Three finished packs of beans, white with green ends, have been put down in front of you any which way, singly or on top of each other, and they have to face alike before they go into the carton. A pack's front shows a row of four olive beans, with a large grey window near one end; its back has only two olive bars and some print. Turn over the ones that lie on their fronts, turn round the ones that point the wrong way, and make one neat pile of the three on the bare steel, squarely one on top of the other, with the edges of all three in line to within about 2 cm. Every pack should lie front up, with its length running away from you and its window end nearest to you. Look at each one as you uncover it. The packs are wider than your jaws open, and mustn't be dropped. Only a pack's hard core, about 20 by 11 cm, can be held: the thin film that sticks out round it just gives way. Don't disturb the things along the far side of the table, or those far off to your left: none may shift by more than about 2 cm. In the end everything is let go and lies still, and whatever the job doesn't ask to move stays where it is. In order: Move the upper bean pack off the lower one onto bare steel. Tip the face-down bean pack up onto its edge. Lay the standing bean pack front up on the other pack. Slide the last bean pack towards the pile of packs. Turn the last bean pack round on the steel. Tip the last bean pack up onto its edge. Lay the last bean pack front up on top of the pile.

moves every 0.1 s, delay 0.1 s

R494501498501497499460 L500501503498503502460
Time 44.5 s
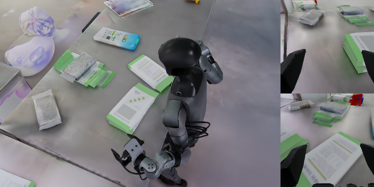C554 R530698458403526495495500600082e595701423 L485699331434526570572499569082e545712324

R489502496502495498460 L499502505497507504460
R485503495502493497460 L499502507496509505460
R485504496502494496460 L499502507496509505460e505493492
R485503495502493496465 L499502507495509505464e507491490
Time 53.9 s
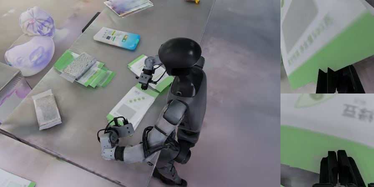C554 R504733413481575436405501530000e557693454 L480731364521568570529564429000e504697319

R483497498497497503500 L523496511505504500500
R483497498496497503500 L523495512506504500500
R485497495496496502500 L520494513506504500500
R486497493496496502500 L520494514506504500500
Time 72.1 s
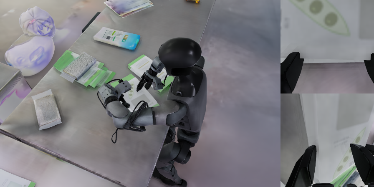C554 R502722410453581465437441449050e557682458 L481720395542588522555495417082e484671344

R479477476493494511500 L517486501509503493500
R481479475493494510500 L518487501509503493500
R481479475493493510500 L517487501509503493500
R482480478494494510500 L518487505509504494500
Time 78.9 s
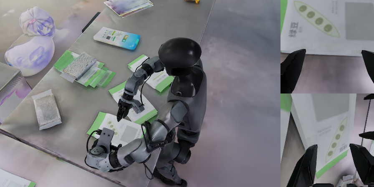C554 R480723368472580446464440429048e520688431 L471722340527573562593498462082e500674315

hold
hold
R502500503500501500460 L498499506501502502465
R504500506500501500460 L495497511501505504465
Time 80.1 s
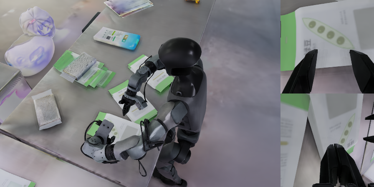C554 R483723375471581449460441430000e524689437 L467719349527576559585509449047e497674318

R507500510500502500500 L493493517502507507500
R506500506 L495495514502505505500
R506499507500502501500 L495495513502505506500
R506499509501502501500 L495495516502507507500
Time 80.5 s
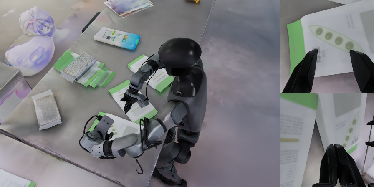C554 R485723378470581449458441431000e527690440 L465719353526578557581514443047e495674320

R507500512501503500500 L496494520502509508500
R507500512 L496494520502509509500
R506500509 L497495516502507507500
R506500509501502501500 L499495517502508507500
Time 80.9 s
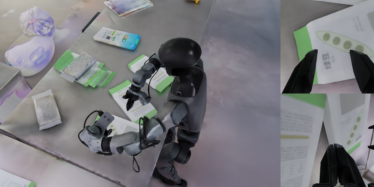C554 R487723382469581451455442432000e529690442 L464718358525580555575521437047e494674322

R508500510 L499495519502509508500
R508500513501503500500 L499494521503510509500
R508499513501503501500 L500495521503510509500
R508500513501503500500 L501495521503510509500
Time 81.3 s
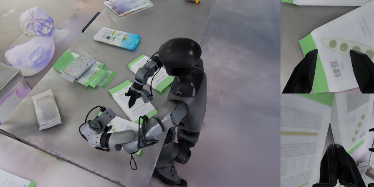C554 R490723386468582452453443433000e533690445 L463718363523581554566527430047e492674323

R509500513 L501495521502510509500
R509500513501502500500 L502495522502510509500
R509500512501502500500 L502495520503510509500
R510500511501502500500 L502496520503510509500
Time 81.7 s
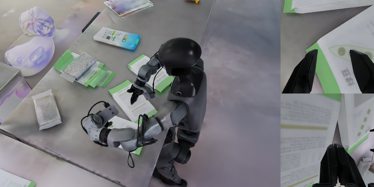C554 R493723391466583455450444434000e537690449 L464718369521583552555533424047e491674325

R510500512501503500500 L503495521503510509500
R510500513 L503494522503511510500
R509500511500502499500 L503495520503510509500
R509501511500502499500e514502505 L504495520503510509500
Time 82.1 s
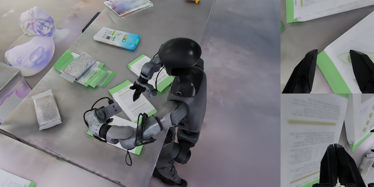C554 R495723396465583457447445435000e541689452 L465718374519584550543539419047e490673327

R510501511500502499500e515502505 L505494521503510509500
R510501514501502500500 L506494522503511510500
R509500512502502501500 L505494520503510509500
R510501510501502500500 L506494519502510509500
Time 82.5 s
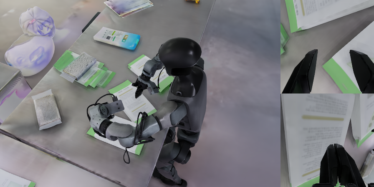C554 R498723401464584459445446437000e546689454 L467718379516585549530543415047e489673328

R509501511500502500500 L507494520503510509500
R509502513500503499500 L509494520503511509500
R510502511 L509494519503510509500
R510502509500501499500 L510494518503509509500
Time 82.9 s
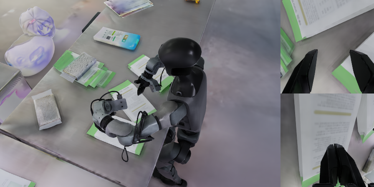C554 R500723406463584461442446439000e551687456 L469718384513587548517546413047e489673329

R509503509500501500500 L510494517503509508500
R508503507500502500500 L510493515503508507500
R508503507 L509493514503507507500
R507502507500501499500 L509493513503507506500
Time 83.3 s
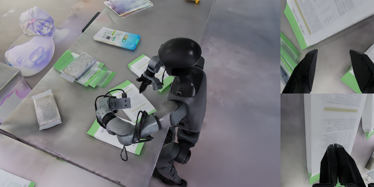C554 R503724409462584462441446440000e555685457 L473719387511587548506548412047e489673330

R507503507 L507493512503506506500
R506503503500500499500 L505493510503505505500
R505503504 L505493510503505504500
R505503504501501499500 L505493510502504504500
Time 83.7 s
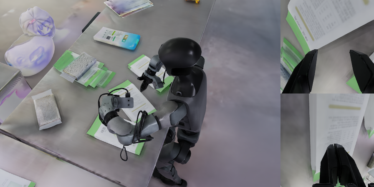C554 R503724411462585463440447440000e557683458 L475719389510587548500548412047e489673330

R506504505 L506493510502504504500
R506504503 L506493510503505504500
R506503504500501499500 L506493510503505504500
R505503503 L505493510503504504500
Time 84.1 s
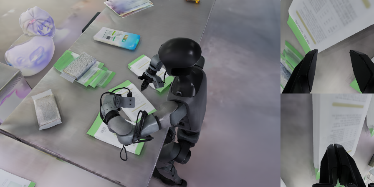C554 R504724412461585464439447441000e559683458 L476719390509587548496548413047e489672330

R506503503e507502499 L506493510503504504500
R506503503e507503499 L505493510503504504500
R505503504500501499500 L505493509502505504500
R504503505 L505493509502504503500
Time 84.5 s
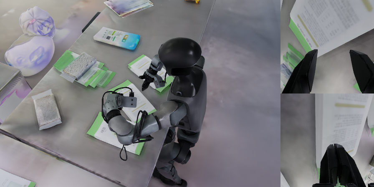C554 R505724413461584463439446442000e561683458 L478719391507587548492548413047e488672330

R504504506 L506493509502504503500
R505504505501501499500 L506493509502504503500
R505504505 L506493509502505504500
R505504504 L505493508503504504500
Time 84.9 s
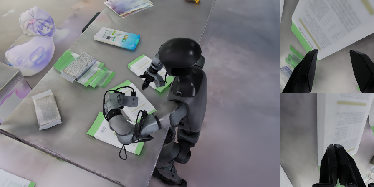C554 R506725415461585464438447442000e562682458 L479718392507588548488548413047e488672330

R504503502 L504494507502503503500
R504503501 L502494506503502502500
R504504501 L501494505502502501500
R504504501 L501494506502502501500
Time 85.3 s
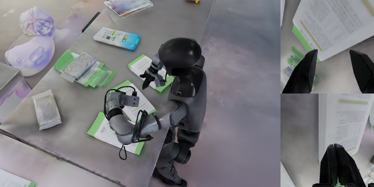C554 R506725415460585465438447442000e562682458 L480718393506587548486549414047e488672330

R503503501 L501494505
R503503501 L501495504
R502502501 L501497503
R501502500 L501498502
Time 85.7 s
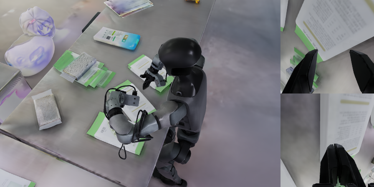C554 R507725415461585465438448442000e563682458 L480717394506587549485549414047e488672331

hold
hold
hold
hold
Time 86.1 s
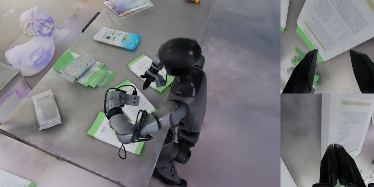C554 R507725415462585464437448442000e563682458 L480717394506587549484550415047e488672331

R500505498500502500500 L498506500
R500511496500504500500 L496512500
R500515495501505500500 L495517499
R501512496501504500500 L495516496
R501513498 L496516497
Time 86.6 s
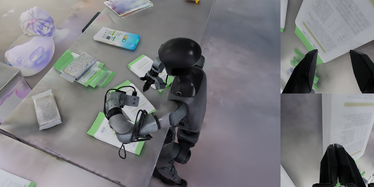C554 R507730414460585466434448445000e563686457 L479720395507586550484550415047e488674332

R501514498 L497518497
R500517498500501501500 L498520497
R500514499 L498517497
R500513499 L498516497
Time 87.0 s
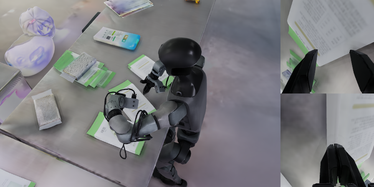C554 R507735413460585467434448446000e563688456 L479725395507586550484551415047e488676333

R500513499 L499516497
R498508497 L505512500500501499500
R495501495499500502500 L510506503501502498500
R495498495 L508503503
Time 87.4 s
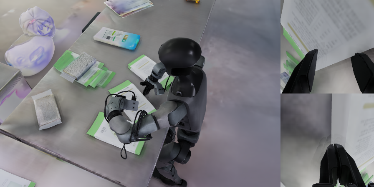C554 R506737412459585467434447447000e563690455 L479728395507586551484551416047e487678333

R495497495499500502500 L512502504501502497500
R493496493499499503500 L514501505501503497500
R492496493499499503500 L518500507502504496500
R490494492498499504500 L522499509503505494500
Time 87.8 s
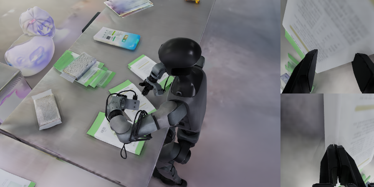C554 R505737411459585467434447447000e561692454 L480728396507586551484551416047e487678334

R487492489497499506500 L526499511504506493500
R487491490496499506500 L526498511505506493500
R487490493495491506500 L529498510505506493500
R488489496494483506500 L531497510505507493500
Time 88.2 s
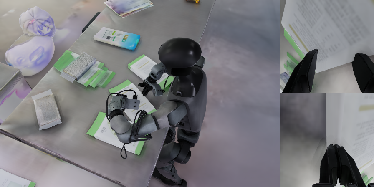C554 R504738412461586468435449444000e560691455 L480728397505586551486551415047e488678333

R487488496492479506500 L534497510506508494500
R487487495491478506500 L535496509506508494500e502509498
R487487494490478505500 L534495510506508495500
R487487493490477505500 L534495511505508495500
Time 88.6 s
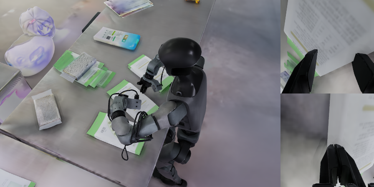C554 R503738417471586459451449429000e555686456 L483728396504586551487551415047e488679332

R485487491488482504500 L534491513506508496500
R485487489487485504500 L534487515507507497500
R486487487488490504500 L532485517508507497500
R488486481488491505500 L527479518508509497500
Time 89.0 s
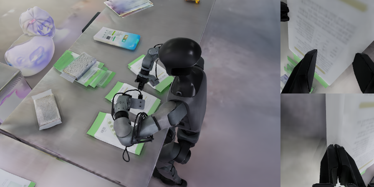C554 R501738421479585452462448424000e548684456 L488728396504587549486549414048e488679331

R488485474487491506500 L522475517508510496500
R488483470487490507500 L522472516507511496500
R489483470487491506500 L521475516508509496500
R488481468485490507500 L520475515506509496500
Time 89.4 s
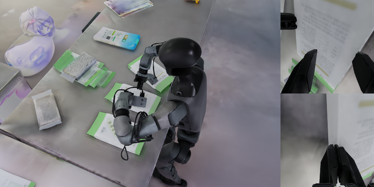C554 R500739421482585450467447422000e545684455 L489723397506588547482547414048e488677332

R487479467483489508500 L519475514504510496500
R485477466482487509500 L518474513502510497500
R485477469484489509500 L517476515504509496500
R486478471484492509500 L515476516503507497500
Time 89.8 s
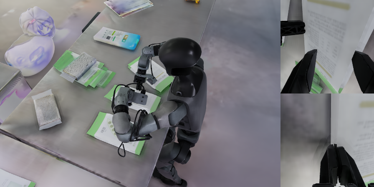C554 R499739420486582445476443422000e542685454 L490717396508591540476541412048e487674334

R487479472484495508500 L514477517501505498500
R487479473484495508500 L512476517498503499500
R488479473485496507500 L510482515499502499500
R489483478487497507500 L508485515499501499500e496500516
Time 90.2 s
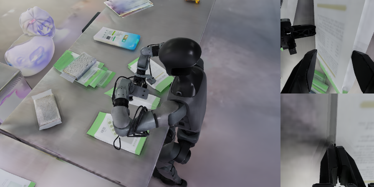C554 R499740419486579440479439424000e540685453 L492710400508593535472536411048e485671339

R489487482489498506500 L506488516499500499500e497500517
R491489485491498506500 L505488517500499499500
R492490486493498505500 L504492517
R493491488495499504500 L505497517499499499500
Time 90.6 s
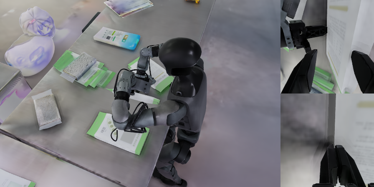C554 R498740418485577438480436426000e540686452 L493706404508594532472533410048e484670344

R493491488495499503500 L503499513
R493491489496499503500 L503502513
R494492490496499503500 L504505513
R494492490496499503500 L502506510
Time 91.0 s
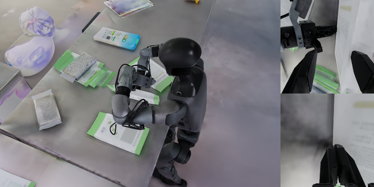C554 R498740418485577438481436426000e540686452 L495704410508594533471534410047e484669349

R494492490496499503500 L502508508
R495492490496499502500 L502510509497499500500
R495492490496499502500 L501509507497498500500
R497491495496499502500 L498504503497498501500
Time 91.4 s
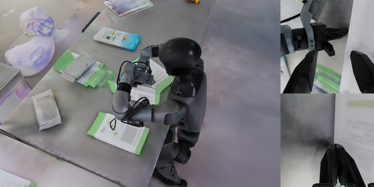C554 R497740416484576437482435426000e540686452 L497705414510594534471535411046e484669353

R499493502 L496498501498498501500
R500494506499500501500 L497495503
R503488516 L493484489501499501500
R506479525503500500500 L489474475
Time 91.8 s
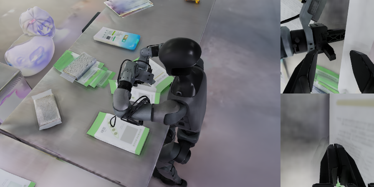C554 R497737417483573434483432428000e540685453 L496703414508594532473533410046e484668353

R505483519 L493480478
R503491507 L501491492
R501498502 L502498499
R500499503
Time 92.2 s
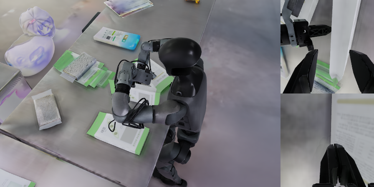C554 R498733421484574435484433428000e541682455 L494698408507594533473534410046e484666348

R500499503
R500500503
R499500502
hold
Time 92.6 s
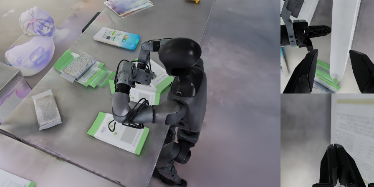C554 R498732422484574435484433428000e541682455 L494698408508594533473534410046e484666348

hold
hold
hold
R500496501501501499540 L497500495501498499500
R501492501502500499540 L495500489502496498500
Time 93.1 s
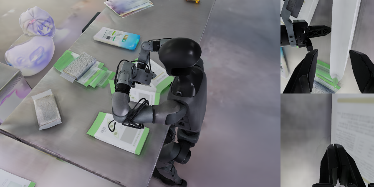C554 R498732422483575436483434427011e541681455 L493697407507594533474534410046e484666347

R501488499502500499540 L495501486502495496500
R502489498502499499540 L498502486502496495500
R502488497501499499537 L498501486502495495500
R501489498501499499521 L498501486502495496500
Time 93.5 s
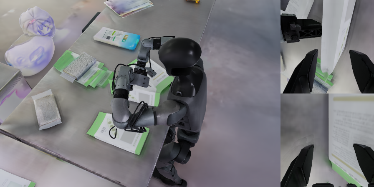C554 R498728423484577439482437425075e541679456 L490698402507593536481537409046e485667340

R501490497501499499507 L499501488502496496500
R501489496e500488502 L499502488502496496500
R501489497501499499500e501487502 L498502487502496495500
R502489497 L497502486502495495500
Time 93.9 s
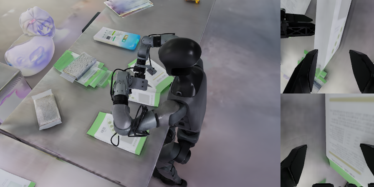C554 R498724424485579441482439423081e541675456 L489698397507592539488539409046e487667334

R502490496501500499500 L498501486502495495500
R502489497 L498501486502495495500
R501488497501500499500 L498501486502496495500
R500490496 L498502488502497496500
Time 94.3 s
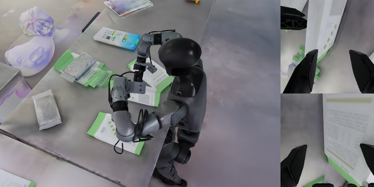C554 R498720423485581443481441421081e541672457 L487697391508591541496542409046e490667328

R500490497501499499500 L498502488502496496500
R501490498 L498502487502495495500
R502489499502500499500 L498502486502495495500
R502489499 L498501486502495495500
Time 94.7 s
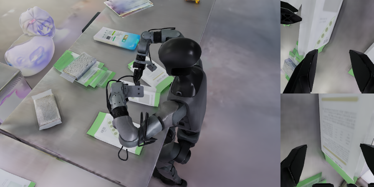C554 R498716423486582445482443420081e541668457 L485698386508589544503544410046e493666323

R501489498502500498500 L497501486502495495500
R501490499 L497502486502495495500
R501491499 L497502488502496495500
R501493499501500499500 L496501488503495495500
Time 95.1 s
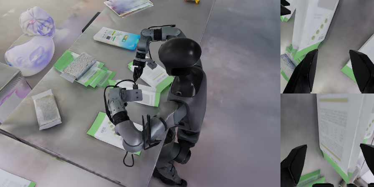C554 R498712423486584447481445419081e541665457 L484698381509588546510545411046e497665319

R501493498502500499500 L496501487503494495500
R501492498 L495502486503494495500
R500492498502500499500 L496502486502494495500
R500493498 L496502485502494494500
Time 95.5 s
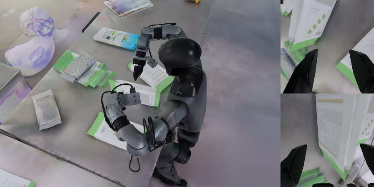C554 R498709423487585449481447417081e541663457 L482697376508587549517548414046e500664316

R500493499502500498500 L496503485502493494500
R501495499 L497503489502495495500
R500496498 L497503489502495495500
R500498497501501499500 L496503487503494494500
